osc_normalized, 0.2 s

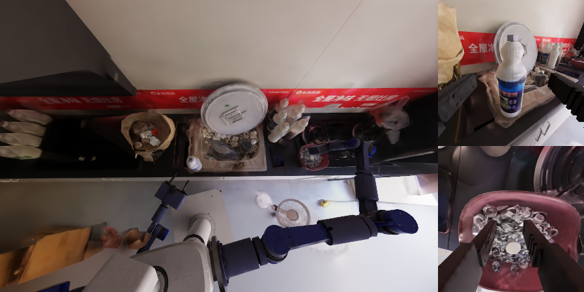R 379 -931 121, 19 1 -98, 7 -100 1, 28. L 390 -56 210, 74 -68 -5, -68 -74 1, 77. Base. Head -28 47. Camera 280 -252 1050, 28 -7 -96, -24 -97 0

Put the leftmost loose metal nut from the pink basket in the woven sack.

[0.027, 0.003, 0.009, 0.000, -0.020, -0.024, 0.33, 0.000, 0.000, 0.000, 0.000, 0.000, 0.000, -0.90, 0.000, 0.000, 0.000, 0.000, 0.000]
